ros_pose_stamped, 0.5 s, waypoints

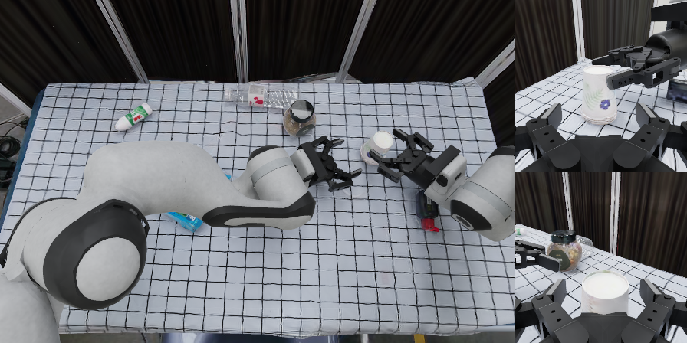R 641 -345 89, 72 66 -20, 68 -74 0, 85. L 603 -257 76, 43 -88 -21, -90 -44 -1, 85. Camera 261 -35 858, 35 2 -94, 3 -100 -1
right_pose: {position: {x: 0.6411, y: -0.3455, z: 0.0891}, orientation: {x: -0.722, y: -0.281, z: -0.589, w: 0.229}}
right_gripper: {position: 0.0847}
left_pose: {position: {x: 0.6032, y: -0.2567, z: 0.0760}, orientation: {x: 0.659, y: -0.413, z: 0.535, w: 0.330}}
left_gripper: {position: 0.0850}

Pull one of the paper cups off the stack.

right_pose: {position: {x: 0.6608, y: -0.3297, z: 0.0812}, orientation: {x: -0.723, y: -0.280, z: -0.589, w: 0.227}}
right_gripper: {position: 0.0816}
